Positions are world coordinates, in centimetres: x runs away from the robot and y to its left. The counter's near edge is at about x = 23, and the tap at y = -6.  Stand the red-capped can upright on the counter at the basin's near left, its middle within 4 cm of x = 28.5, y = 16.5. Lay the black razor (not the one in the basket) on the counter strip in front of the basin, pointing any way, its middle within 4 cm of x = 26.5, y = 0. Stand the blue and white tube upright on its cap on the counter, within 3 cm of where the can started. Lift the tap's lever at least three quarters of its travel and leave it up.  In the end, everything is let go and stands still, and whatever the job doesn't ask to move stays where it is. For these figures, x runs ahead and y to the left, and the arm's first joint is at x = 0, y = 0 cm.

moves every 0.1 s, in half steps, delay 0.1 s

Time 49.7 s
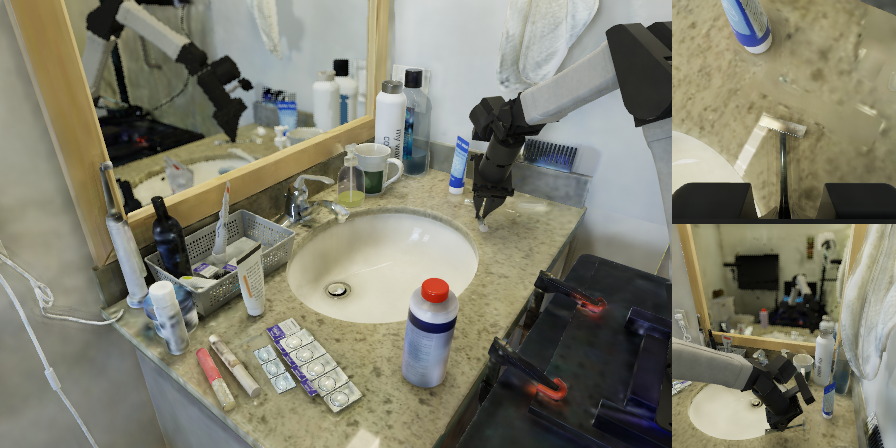C530 R575618457500587549598509483010

R475418441511512506490
R483458433506514504490
R482482427503514503490
R479492424503512503490
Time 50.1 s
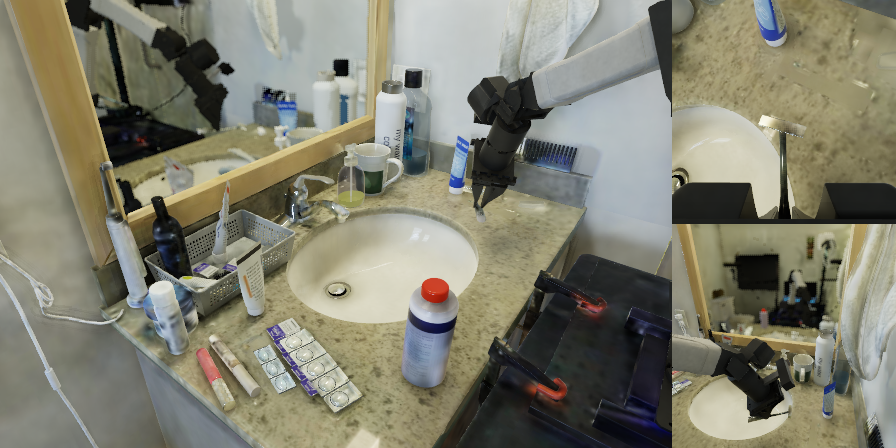C530 R570609446500585552597512481010

R474488428507514506490
R470480434512516508490
R470474443515516511490
R466472445517520515490
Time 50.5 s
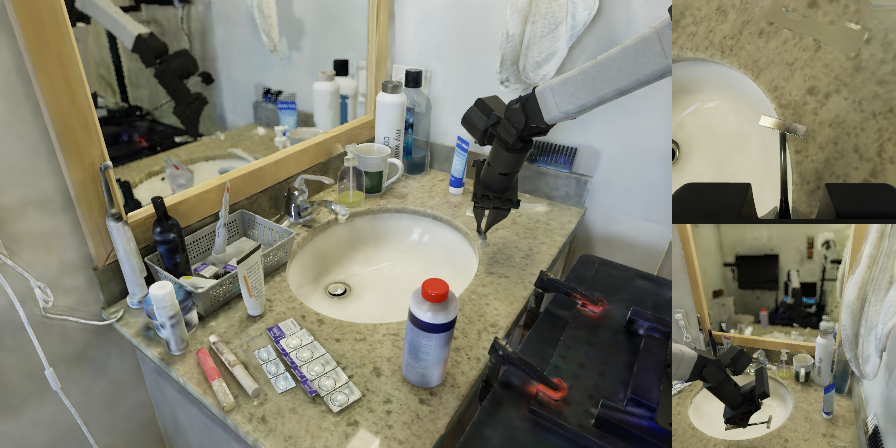C530 R568613430503588548597509477010

R465474447518524516490
R463476448516524517490
R462476446516526517490
R463478444514528518490
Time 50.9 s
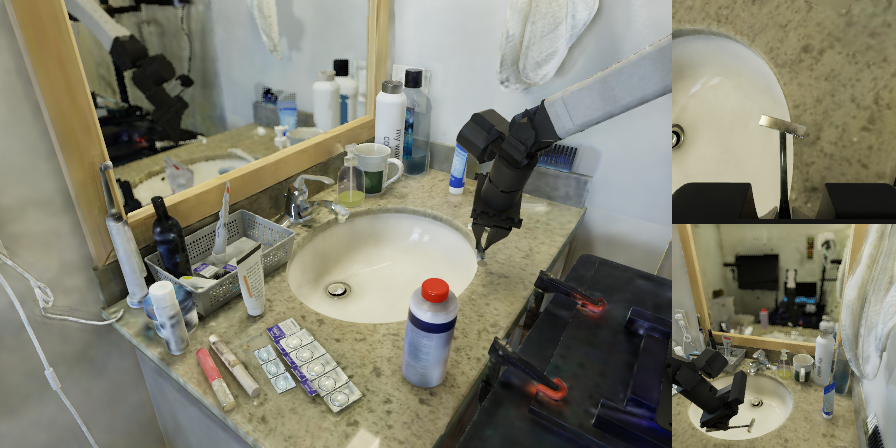C530 R564613417504587550595512471010

R466478440513528516490
R469480437511528517490
R472484434511528515490
R475486435509528516490
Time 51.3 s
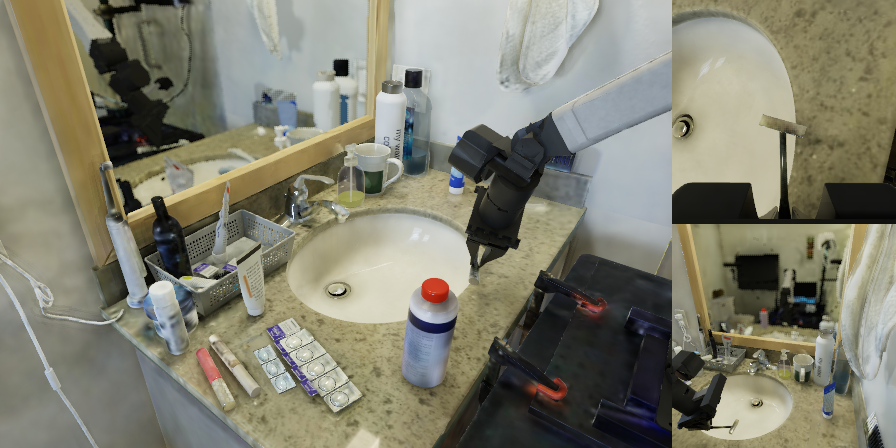C530 R558614405504585552591518463010

R476492432508528514490
R478496433507530512490
R480500437507528512490
R489494463506524510490
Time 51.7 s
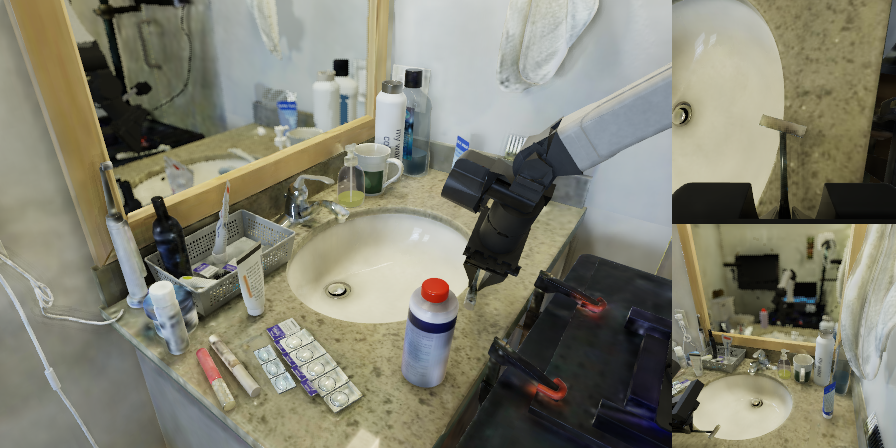C530 R554616391506585552587521456010

R500506485504520500490
R506516498501514493490
R506522500500510489490
R504522498500506489490
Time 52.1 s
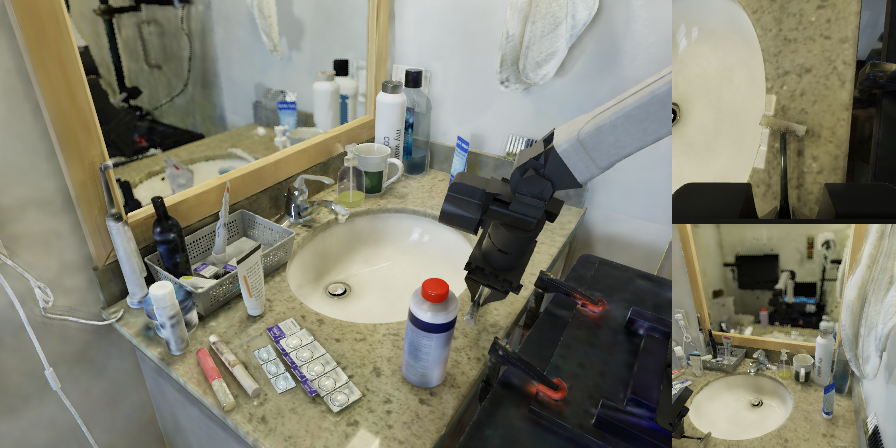C530 R555619386512585551584519449010

R498512501501504493490
R493504505
R492502506503502497490
R490502506503500497490
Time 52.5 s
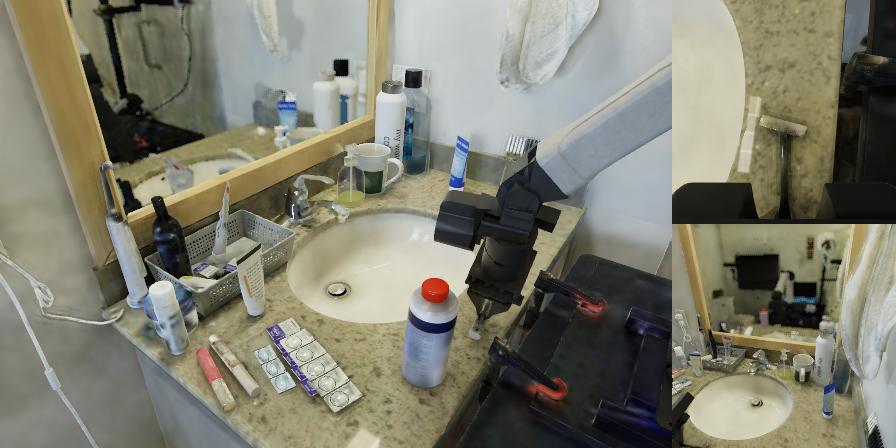C530 R558623385518586548584512448010

R490502506
R488500507502500499490
R488500507502500499490
R488500507
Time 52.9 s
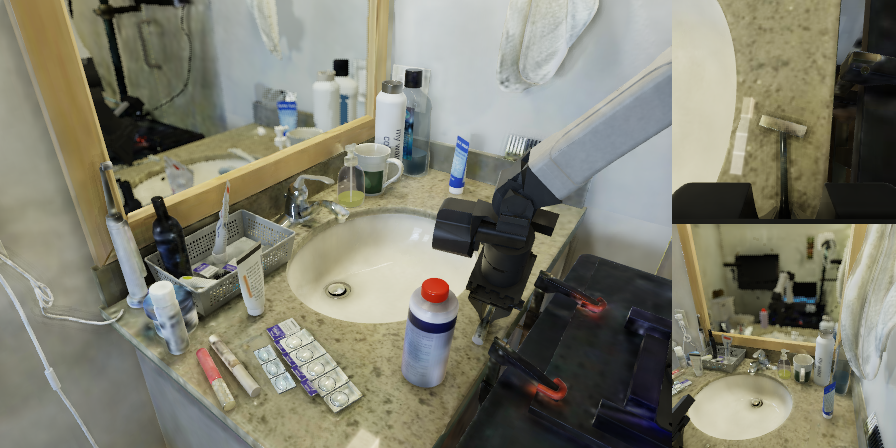C530 R559625385521586547585508447010

R486498508
R486498508
R486498508
R486498508
R486498508
R488498507
R486498508
R486498508
R488498507
R477474512508500514518
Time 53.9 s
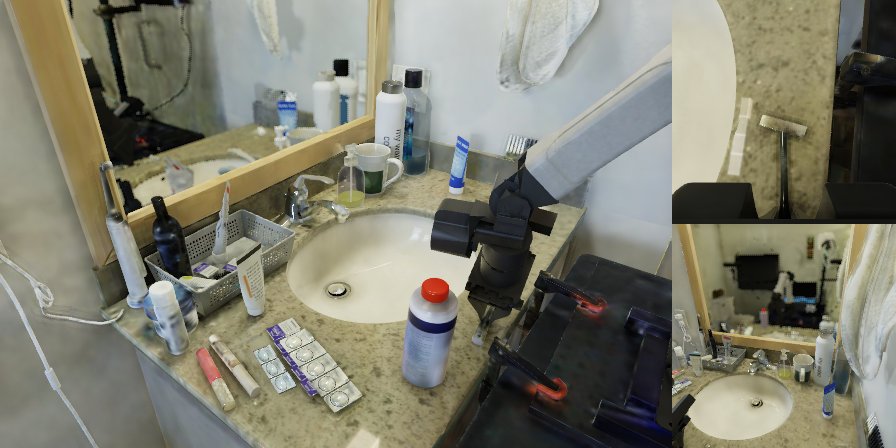C530 R559625385522585547585507447010

R468450516512500523518
R455432527519496529517
R445418538523492534500
R438432554530480524500
